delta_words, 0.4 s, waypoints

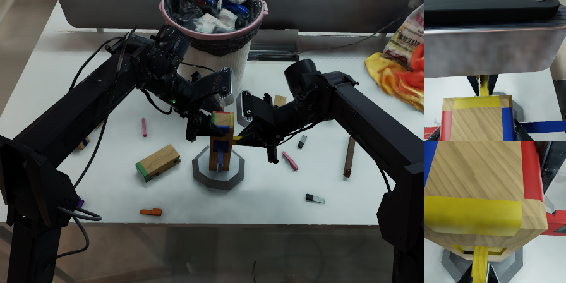R 77 587 427, -73 68 3, 5 1 100, 9. L 26 531 430, 71 71 -3, -4 0 -100, 48. Camera 716, 2 81 58, 100 -2 0

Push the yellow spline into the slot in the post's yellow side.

R right 1 down 3 near 1 tipleft 7 close 9 L up 1 away 1 tipaway 0 close 14
